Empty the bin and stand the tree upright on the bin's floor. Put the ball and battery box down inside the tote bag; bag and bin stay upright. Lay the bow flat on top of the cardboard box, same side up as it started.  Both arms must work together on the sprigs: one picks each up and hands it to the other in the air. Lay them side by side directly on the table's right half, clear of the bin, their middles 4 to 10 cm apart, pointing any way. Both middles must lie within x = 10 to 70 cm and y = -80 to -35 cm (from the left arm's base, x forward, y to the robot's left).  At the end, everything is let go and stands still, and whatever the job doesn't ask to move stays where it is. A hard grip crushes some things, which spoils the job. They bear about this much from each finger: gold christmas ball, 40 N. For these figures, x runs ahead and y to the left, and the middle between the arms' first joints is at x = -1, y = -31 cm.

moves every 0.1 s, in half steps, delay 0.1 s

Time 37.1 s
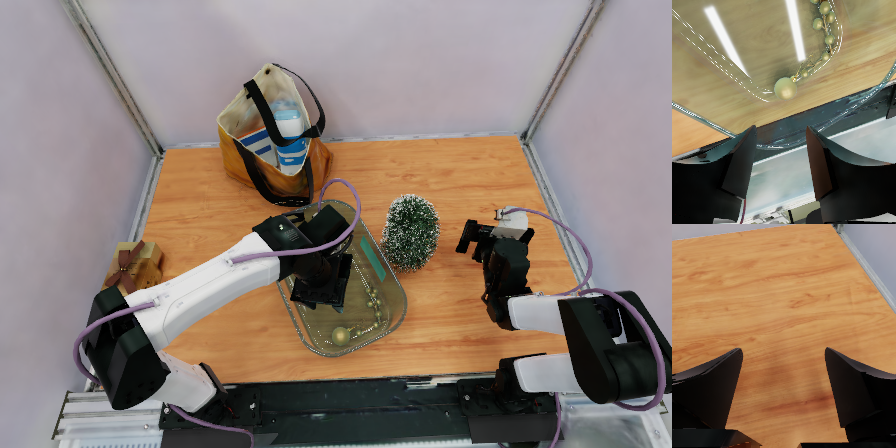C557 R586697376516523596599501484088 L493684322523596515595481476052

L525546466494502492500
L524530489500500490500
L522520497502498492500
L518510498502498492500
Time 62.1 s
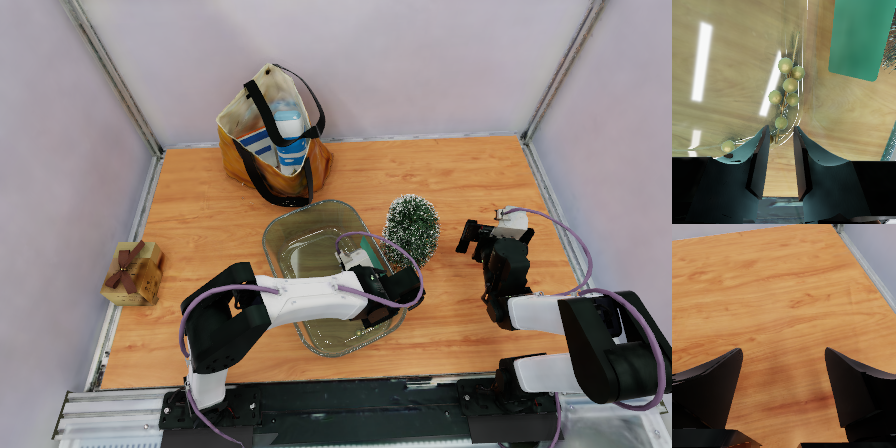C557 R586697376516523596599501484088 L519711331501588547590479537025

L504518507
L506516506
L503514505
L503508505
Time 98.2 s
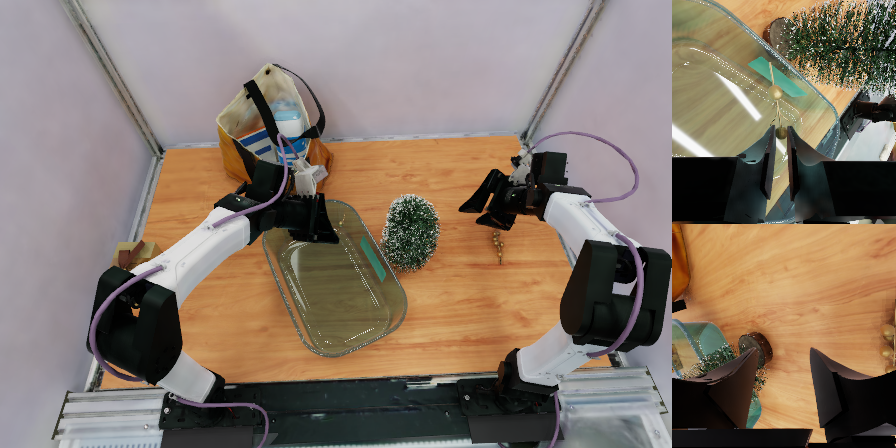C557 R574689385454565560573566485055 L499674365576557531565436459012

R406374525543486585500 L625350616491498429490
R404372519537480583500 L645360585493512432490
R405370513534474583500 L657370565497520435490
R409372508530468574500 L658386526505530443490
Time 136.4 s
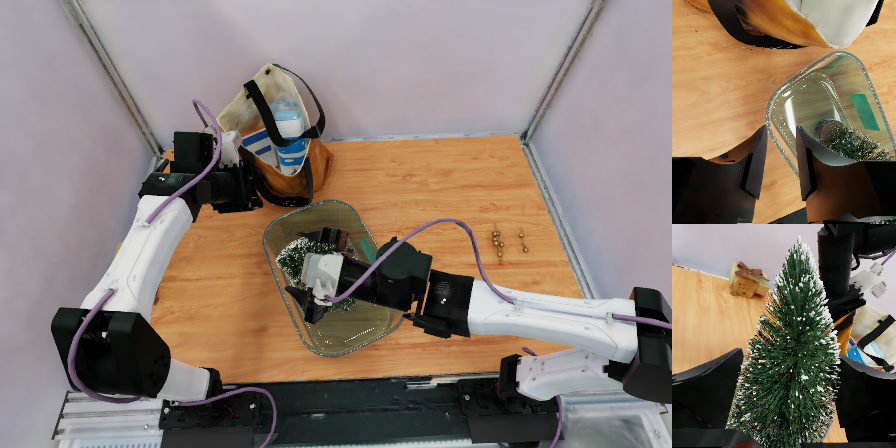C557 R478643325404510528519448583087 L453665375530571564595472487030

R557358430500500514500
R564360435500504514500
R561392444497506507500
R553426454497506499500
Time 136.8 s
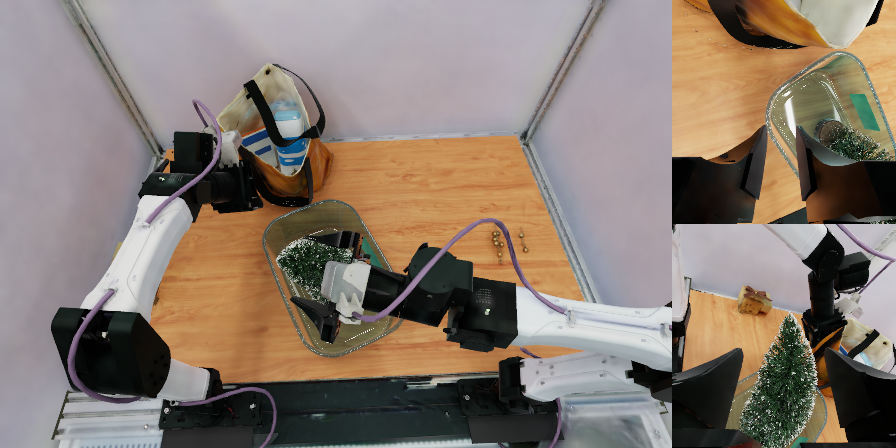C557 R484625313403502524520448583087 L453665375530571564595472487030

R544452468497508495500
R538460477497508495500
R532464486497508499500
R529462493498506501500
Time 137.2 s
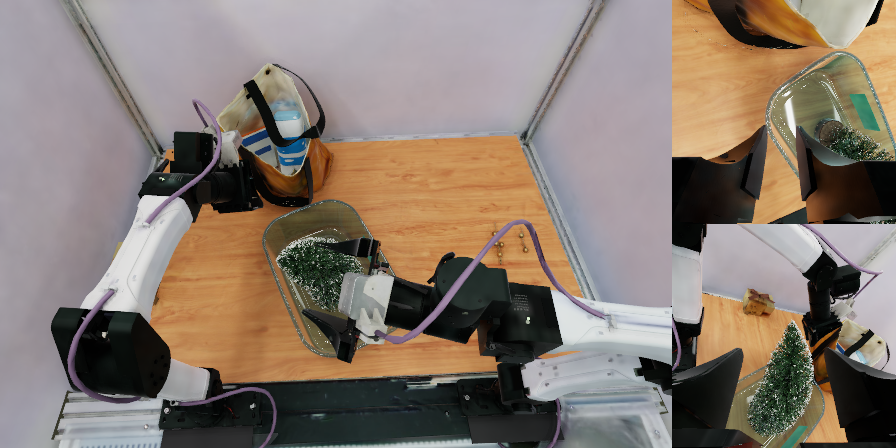C557 R488619306403505525519448584087 L453665375530571564595472487030

R523466499498506504500
R520466501499504506500
R518482505503506501500
R517498510506506498500
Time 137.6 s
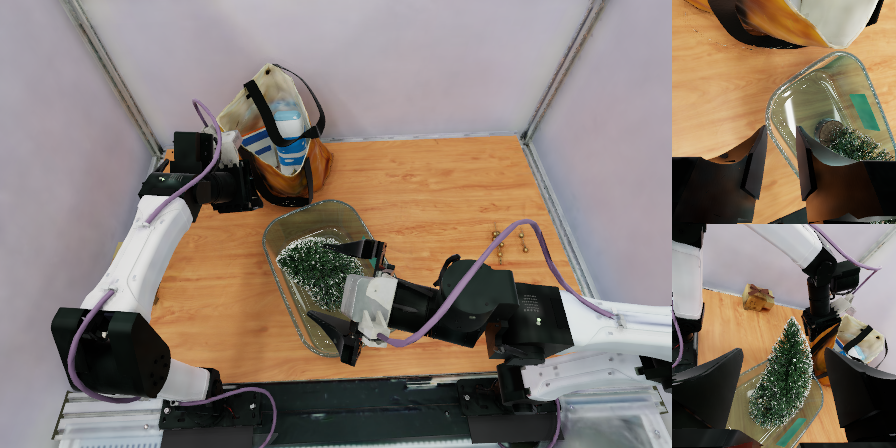C557 R490619306404507527519448583087 L453665375530571564595472487030

R516494509506504498500
R513492505507504500500
R511490505506502501500
R511490505506502501500
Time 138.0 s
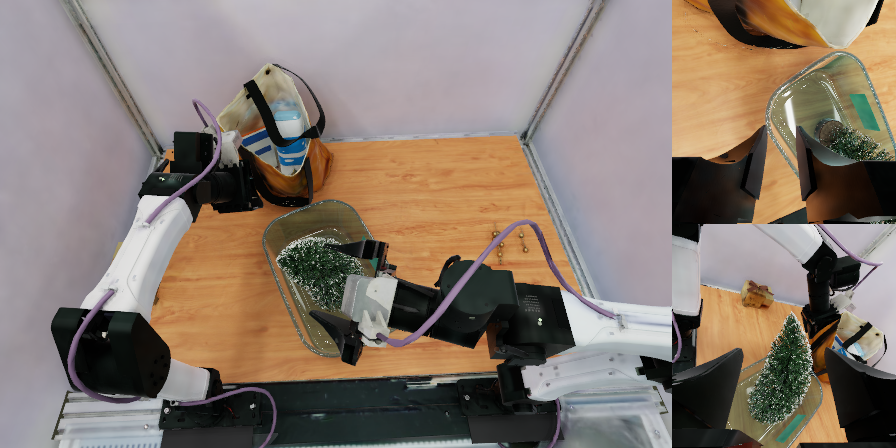C557 R491619306404508528520448583087 L453665375530571564595472487030

R511490505
R509490503
R509490503
R509490503
R509490503
R509490503
R509490503
R508492504
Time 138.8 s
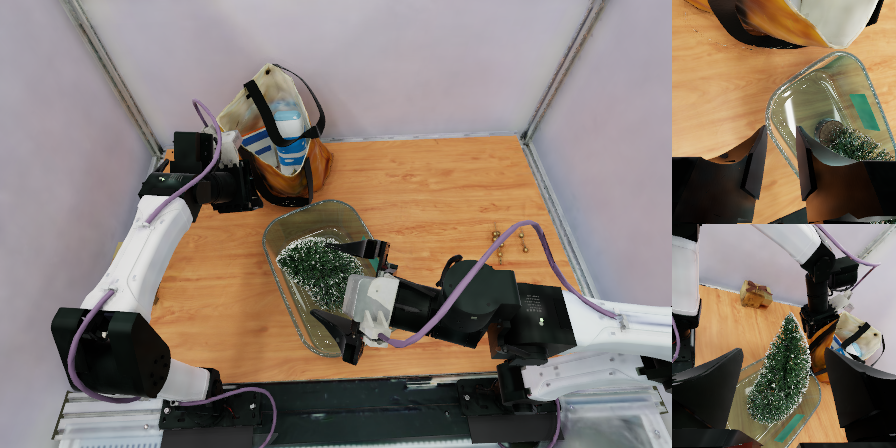C557 R491619307404508528520447583087 L453665375530571564595472487030

R507494503
R506494501
R506494501
R507494503
R507494503
R507494503
R507494503
R507494503
R507494503
R505494504
R504496502
hold
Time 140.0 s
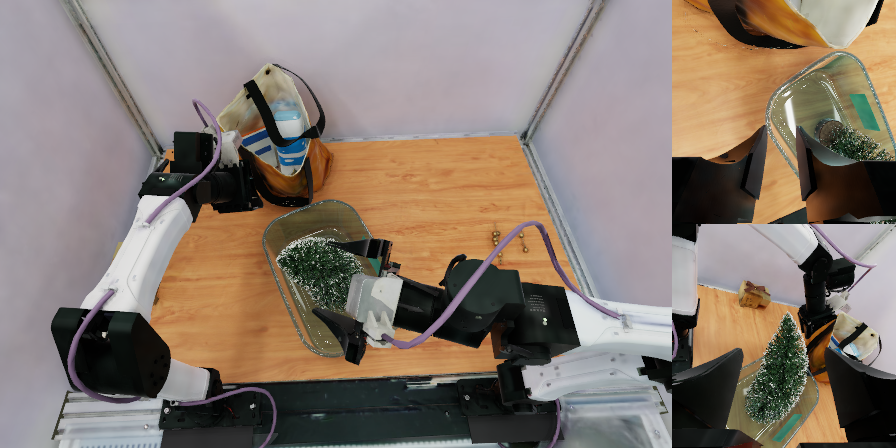C557 R492618307404507528520446582087 L453665375530571564595472487030

hold
hold
hold
hold
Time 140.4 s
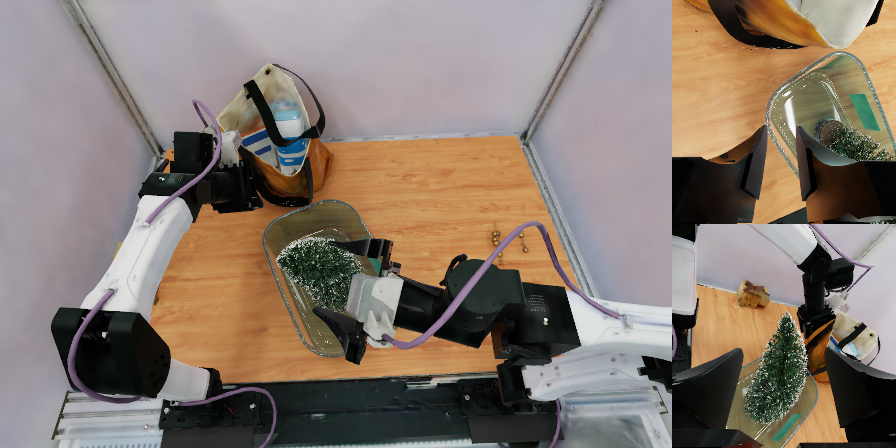C557 R492618307404507529520446582087 L453665375530571564595472487030

hold
hold
hold
hold
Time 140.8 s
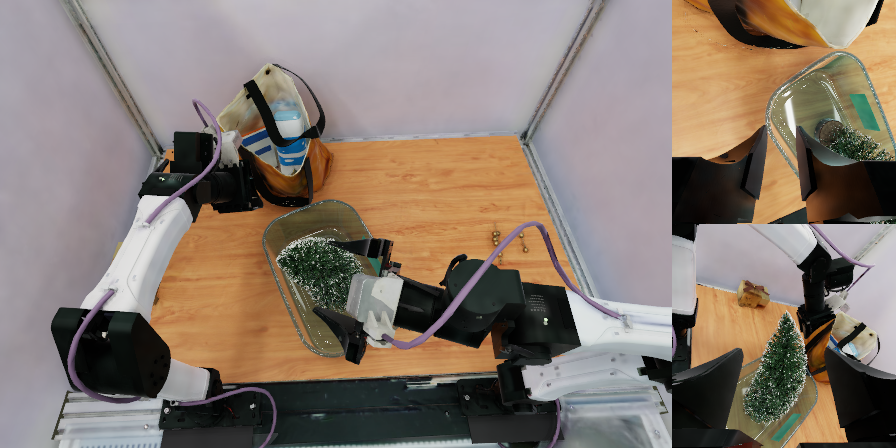C557 R492618307405507529521446582087 L453665375530571564595472487030

hold
hold
hold
hold
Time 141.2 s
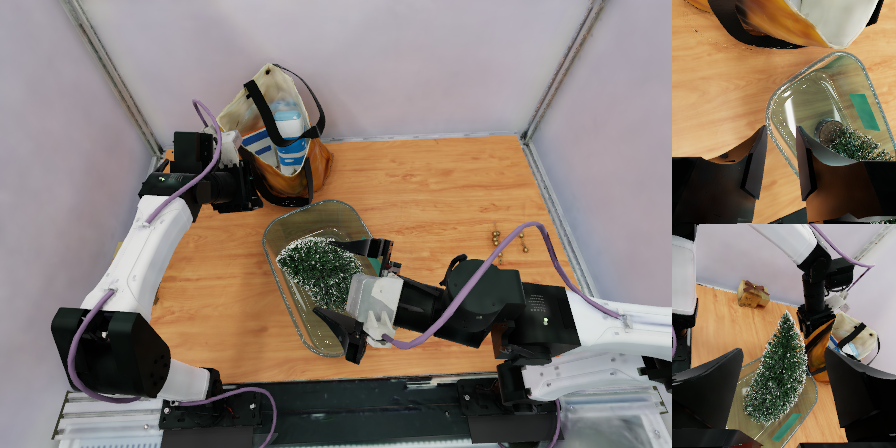C557 R492618307405507529521446582087 L453665375530571564595472487030

done
